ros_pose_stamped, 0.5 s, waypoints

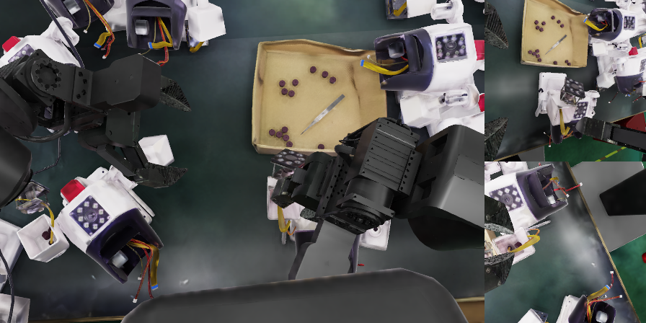R 214 -67 282, -4 21 -98, 46 87 16, 26. L 313 76 300, -9 -61 -78, -100 8 5, 84. Camera 159 13 979, 18 -1 -98, -6 -100 0
right_pose: {position: {x: 0.2136, y: -0.0670, z: 0.2824}, orientation: {x: -0.232, y: -0.967, z: -0.096, w: 0.046}}
right_gripper: {position: 0.0255}
left_pose: {position: {x: 0.3128, y: 0.0755, z: 0.2999}, orientation: {x: 0.646, y: -0.689, z: 0.203, w: 0.259}}
left_gripper: {position: 0.0841}

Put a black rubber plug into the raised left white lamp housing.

right_pose: {position: {x: 0.2150, y: -0.0908, z: 0.3086}, orientation: {x: -0.236, y: -0.967, z: -0.094, w: 0.038}}
right_gripper: {position: 0.0450}
left_pose: {position: {x: 0.3131, y: 0.0755, z: 0.3001}, orientation: {x: 0.645, y: -0.689, z: 0.204, w: 0.258}}
left_gripper: {position: 0.0838}
